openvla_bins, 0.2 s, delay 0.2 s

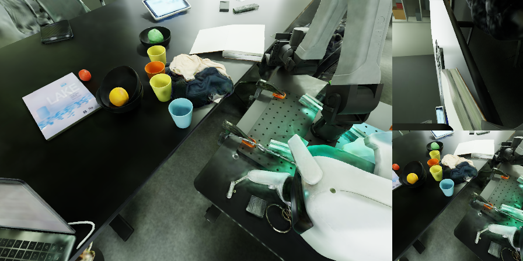R 327 -378 704, 11 -67 74, 1 74 67, 71. Camera 464, -4 -53 -85

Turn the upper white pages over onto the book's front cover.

128 129 131 128 128 128 245
